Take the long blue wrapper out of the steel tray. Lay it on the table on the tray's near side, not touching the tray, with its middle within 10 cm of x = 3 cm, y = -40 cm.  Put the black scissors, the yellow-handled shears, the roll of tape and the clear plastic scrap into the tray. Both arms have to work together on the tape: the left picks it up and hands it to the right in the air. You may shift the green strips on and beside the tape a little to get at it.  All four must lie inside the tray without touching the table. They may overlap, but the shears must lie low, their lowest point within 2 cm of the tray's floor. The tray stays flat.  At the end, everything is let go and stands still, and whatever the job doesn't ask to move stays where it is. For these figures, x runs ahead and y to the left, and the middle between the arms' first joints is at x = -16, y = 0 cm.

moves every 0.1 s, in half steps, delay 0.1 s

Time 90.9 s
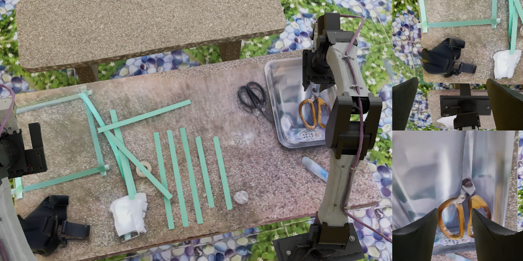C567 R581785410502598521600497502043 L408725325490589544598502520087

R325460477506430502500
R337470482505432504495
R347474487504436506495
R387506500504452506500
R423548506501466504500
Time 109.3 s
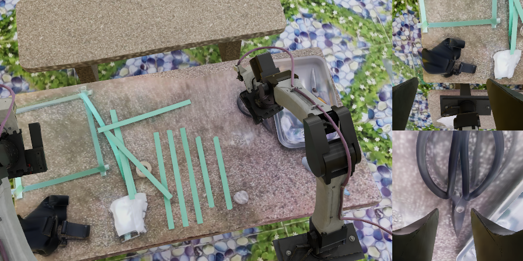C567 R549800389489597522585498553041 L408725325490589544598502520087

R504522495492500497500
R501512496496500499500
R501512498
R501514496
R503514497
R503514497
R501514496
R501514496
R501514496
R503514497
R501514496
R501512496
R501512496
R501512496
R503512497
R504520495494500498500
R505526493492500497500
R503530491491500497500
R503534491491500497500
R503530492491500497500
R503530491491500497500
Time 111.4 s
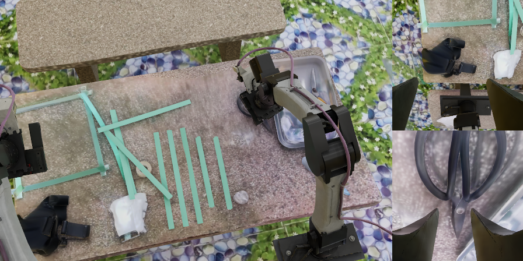C567 R549800389489597522585498552041 L408725325490589544598502520087

R503530491491500497460
R503530492491500497460
R502530490491500497479
R502530490491500497478
R502530490491500497478
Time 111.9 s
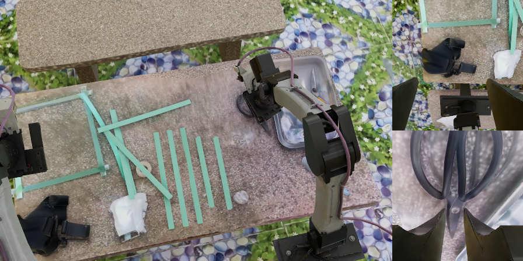C567 R549800389490597522585497552023 L408725325490589544598502520087

R502530490491500497490
R502530490491500497490
R501528492492500497490
R501528492492500497490
R502506488492500497490
R504484484492500497490
R511436481496502499490
R516390486502504501490
R543370528511522504490
R565364579523540506490
R595406607522560504490
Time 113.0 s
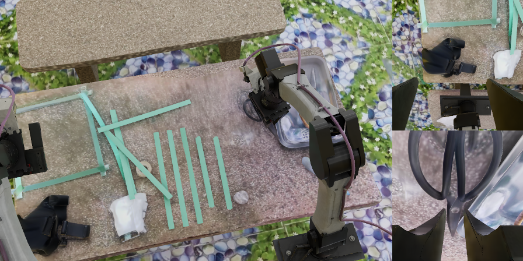C567 R556788386493599515589499545022 L408725325490589544598502520087

R614452607515570501490
R597520597508562501490
R579576582501552498490
R537592556499530497490
R509580546501516496490
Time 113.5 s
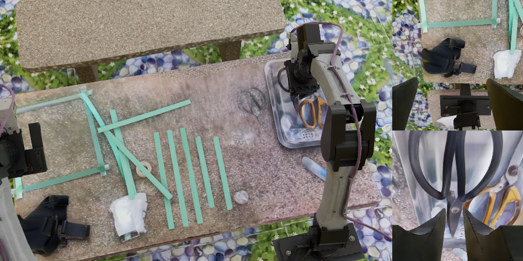C567 R575793404498598520600500510022 L408725325490589544598502520087

R497542533505508498490
R496520522506506496490
R496504516504504495490
R498502512
R498504510
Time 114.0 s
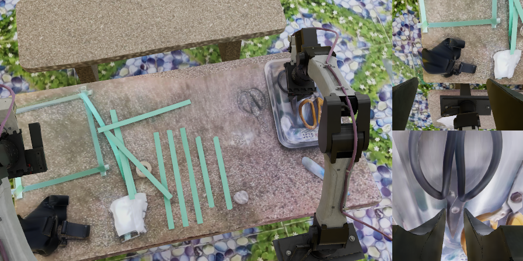C567 R575799406499598521600500506022 L408725325490589544598502520087

R498502510
R498502510
R498502510
R498502510
R498502510
R498502510
R498502510
R500502511
R498502510
R499500508
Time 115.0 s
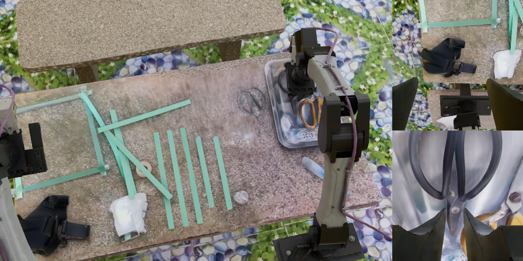C567 R575799407500598521600498505022 L408725325490589544598502520087

R497500508
R497498508
R497498508
R497498508
R497498508
R497498508
R497498508
R496500505
R496498501
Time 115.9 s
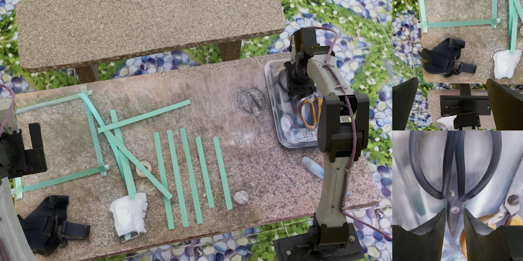C567 R575800408501598522600498505022 L408725325490589544598502520087

R495496502
R496496501
R496494501502498501514
R496494501502498501514
R496492501501498503512
R496490499
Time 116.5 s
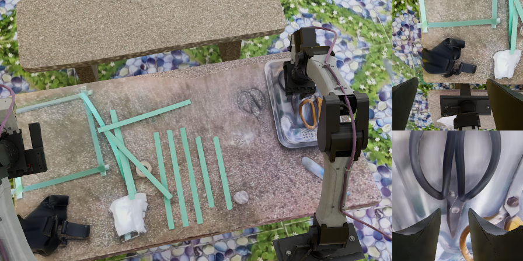C567 R575800408501597523600497505035 L408725325490589544598502520087

R496470494
R496452488
R490418469500490500500
R482386455504484501500
R456382427507460498505
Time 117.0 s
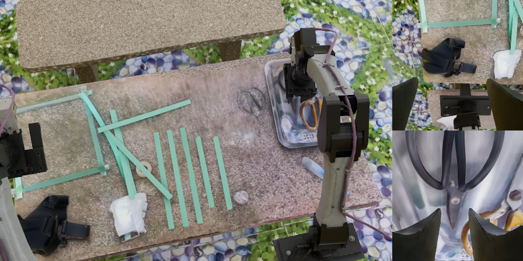C567 R575795402502599516600497506035 L408725325490589544598502520087

R436398400507438498505
R419440365498420495507
R416472349489410494500
R416484342488406493506
R416482342489404494500
